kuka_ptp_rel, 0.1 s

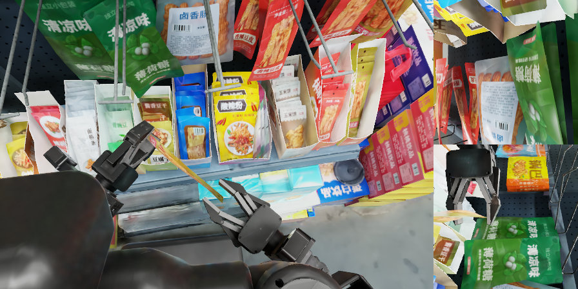R joints 87 -32 -16 -142 -21 -37 24, 158 -171 230, 72 70 0, 70 -72 0, 38. L joints 33 13 -29 -144 85 13 16, 293 -47 231, 74 -67 0, 0 0 100, 54. Camera 63 -156 753, 35 -4 -94, -10 -100 1

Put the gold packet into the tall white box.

R: GRIP(39.7)
L: PTP_REL {A1 0.02, A2 1.69, A3 1.04, A4 -1.28, A5 -1.71, A6 0.38, A7 -0.35}
L: GRIP(13.4)
